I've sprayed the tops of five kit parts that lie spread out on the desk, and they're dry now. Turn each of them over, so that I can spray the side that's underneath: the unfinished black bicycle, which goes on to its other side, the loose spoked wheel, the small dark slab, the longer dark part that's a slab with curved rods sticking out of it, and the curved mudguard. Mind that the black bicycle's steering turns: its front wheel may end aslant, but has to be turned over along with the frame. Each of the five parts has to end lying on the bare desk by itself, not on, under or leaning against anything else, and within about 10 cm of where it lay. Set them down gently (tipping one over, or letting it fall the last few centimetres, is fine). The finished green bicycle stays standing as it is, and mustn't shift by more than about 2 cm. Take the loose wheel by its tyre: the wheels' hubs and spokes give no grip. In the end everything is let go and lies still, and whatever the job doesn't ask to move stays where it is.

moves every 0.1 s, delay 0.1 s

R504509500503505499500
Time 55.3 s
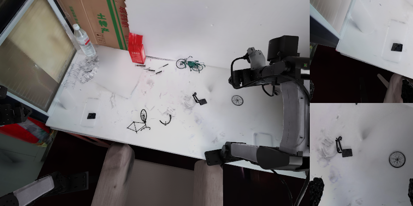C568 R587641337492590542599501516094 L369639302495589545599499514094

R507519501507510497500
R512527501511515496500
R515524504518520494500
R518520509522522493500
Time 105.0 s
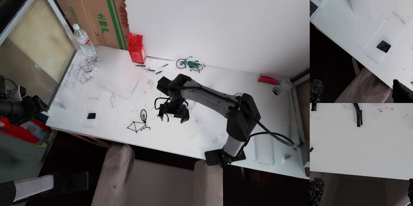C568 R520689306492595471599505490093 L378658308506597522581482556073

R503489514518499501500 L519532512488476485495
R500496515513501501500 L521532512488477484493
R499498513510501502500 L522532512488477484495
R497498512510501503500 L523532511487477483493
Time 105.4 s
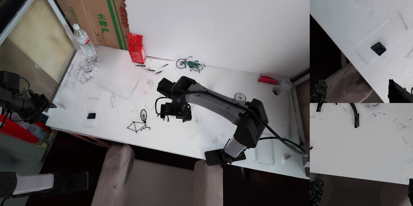C568 R521687307495597478600504492093 L382667311514598514563480575064

R497498511509502503500 L523532511487477483495
R496496510508502503500 L524532510487476483495
R495494508507501503500 L524533509487476483500
R496496505504500503500 L525532509487477483500
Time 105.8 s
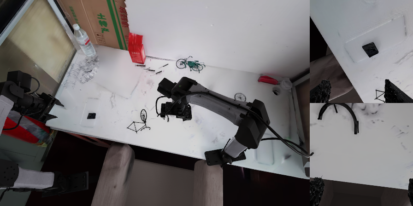C568 R521687309493599485599506491093 L387676315525596509542481589058

R497498502 L525532510486477483500
L525532510486477483500
L525530509486478483500
L520522505489483486500
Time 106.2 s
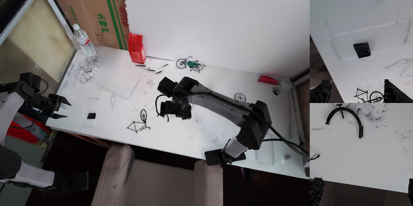C568 R520686310491599487599508491093 L392685319537593505519487597058

L519519504490485487500
L518517503491487488500
L517518501490488489500
L516518500490490490500
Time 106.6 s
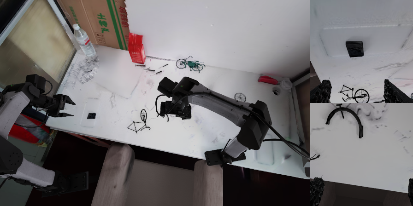C568 R520686310491599487599508491093 L395690322544590506505491599058

L515516499491491491500
L514514498492493491500
L514514497492493492500
L514514497492494492500
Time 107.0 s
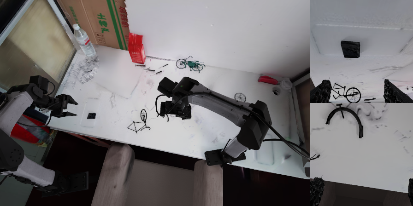C568 R520686310491599487599508491093 L396692323548587507497494600058

L514514496492494492500
L512511495492496493500
L511509494493497494500
L510507493494498495500
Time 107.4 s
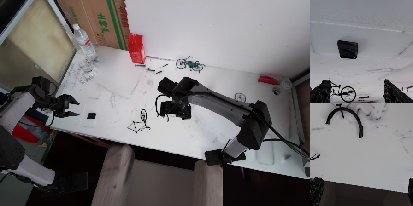C568 R520686310491599487599508491093 L397694324550586507492496600058

L509506493494499495500
L509506492494500496500
L509506492494500496500
L508505492495500497500
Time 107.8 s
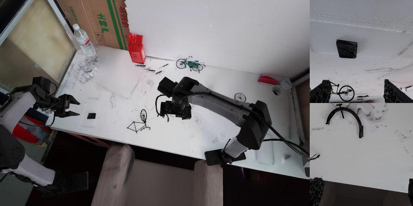C568 R520686310491599487599508491093 L398695324552585507491497600058

L505504492496500497500
L503502494497500498500
L501501496
L500500497
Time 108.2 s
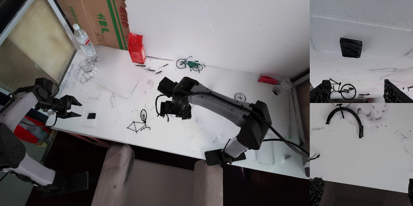C568 R520686310491599487599508491093 L400696323554584505491500600058

L499500497
L499500497
hold
hold
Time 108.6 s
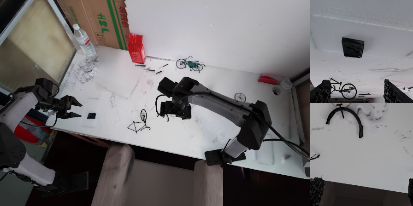C568 R520686310491599487599508491093 L400696322554584504491501600058

hold
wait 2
L504506500500502501500
L508512499500503501500
L512520498500505501500
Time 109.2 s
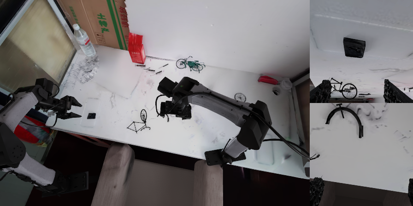C568 R521686310491599487599507491093 L400697321554584502491503600058

L515526499501506501500
L513526504504506501500
L510524507506505501500
L506520510507504501500
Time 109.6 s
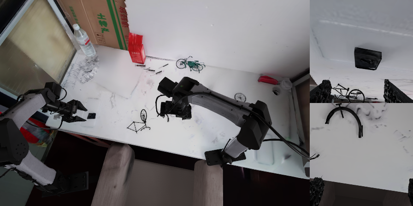C568 R521686310492599487599507491093 L405705318555583496496508600058

L504518511507503501500
L502517511507503501500
L501517510506502501500
L501513510506502501500
